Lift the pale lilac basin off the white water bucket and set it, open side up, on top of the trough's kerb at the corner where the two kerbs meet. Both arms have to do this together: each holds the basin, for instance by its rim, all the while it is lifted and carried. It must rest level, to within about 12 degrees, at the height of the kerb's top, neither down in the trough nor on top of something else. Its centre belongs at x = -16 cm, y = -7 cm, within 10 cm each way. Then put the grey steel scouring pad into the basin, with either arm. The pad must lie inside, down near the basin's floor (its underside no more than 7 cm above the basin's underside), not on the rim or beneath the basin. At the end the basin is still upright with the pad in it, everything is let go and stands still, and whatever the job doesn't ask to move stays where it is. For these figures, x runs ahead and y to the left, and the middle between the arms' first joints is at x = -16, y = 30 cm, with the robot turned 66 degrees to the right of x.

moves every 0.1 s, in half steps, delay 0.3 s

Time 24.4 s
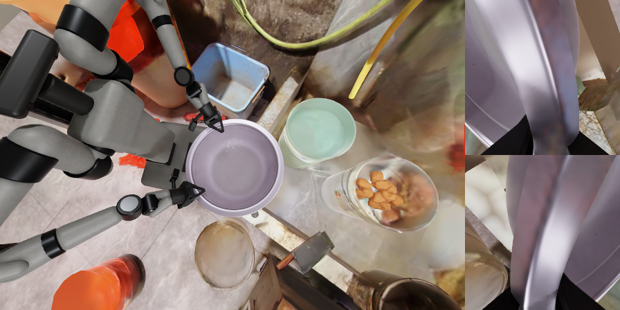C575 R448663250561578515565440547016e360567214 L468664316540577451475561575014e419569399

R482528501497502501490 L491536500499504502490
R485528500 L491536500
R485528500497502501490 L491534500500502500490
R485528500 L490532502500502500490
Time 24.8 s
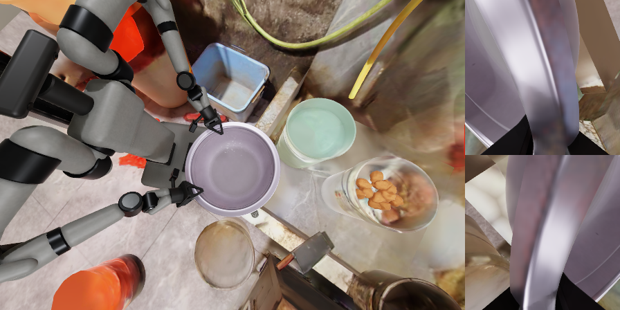C575 R444668250561579512567441546016e362569213 L466669315538577449476561575014e423572398

R487528500 L492532503e514528504
R489530499498502499490 L495534502500502500490e513530506
R488532503 L497534503
R487532505497502501490 L492536503499502502490
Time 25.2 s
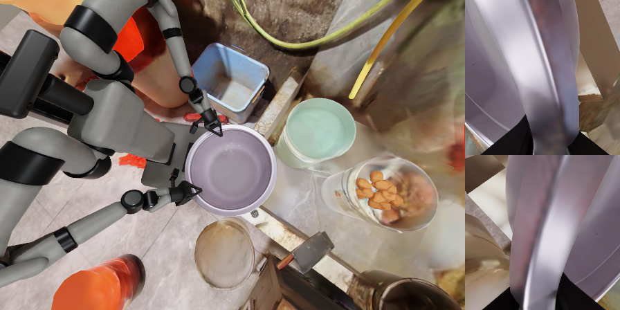C575 R442673251560579511568442545016e366570211 L464675315537577448477562575014e427576397

R490528502 L497534501
R491528500e515528487 L496532500
R489530499497500501490e510530487 L496532500500502500490
R484530501 L494530499
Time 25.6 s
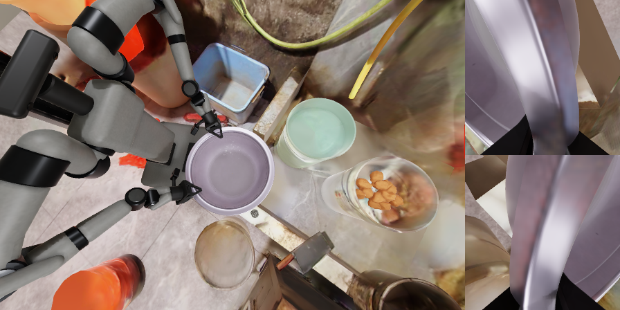C575 R440678251560580509569443544016e371574209 L463681315536577447478562575014e429581398

R484528501 L494530499
R493526497 L498526499e507528503
R496524498 L503522499499502497490e505526504
R496524500 L500520500
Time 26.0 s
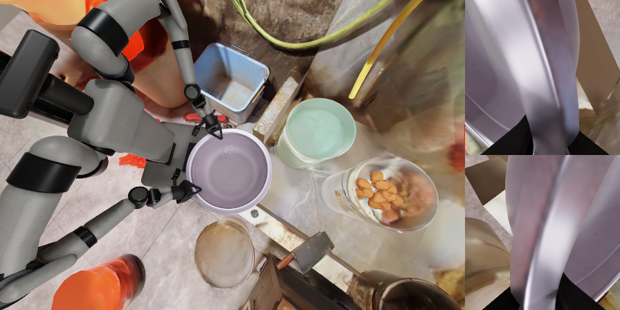C575 R438683252559580508570444544016e374579207 L462687315534577446478563575014e432585397

R496522500498502499490 L497520503
R496518500 L500518500
R496516498 L503514499
R497516497 L501514498
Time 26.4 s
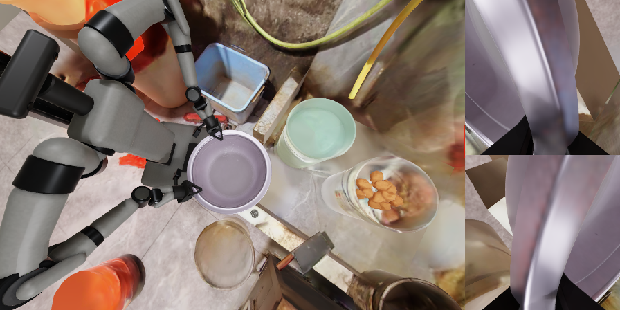C575 R437687252559580508570444544016e377582206 L462691315534576445478563575014e433589397

R497514497 L503512497
R497514497 L503512497
R500514496 L503510497
R499514497e497516497 L503510499
